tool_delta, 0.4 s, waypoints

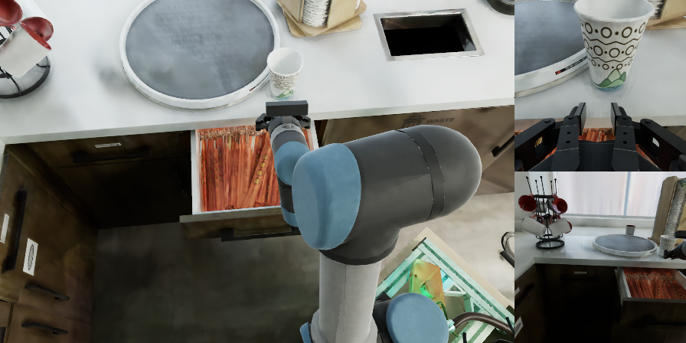R 57 876 602, -6 57 82, 100 1 6, 30. Camera 918, 0 90 45, 100 0 0

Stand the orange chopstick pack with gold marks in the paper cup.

R460450485481451513498
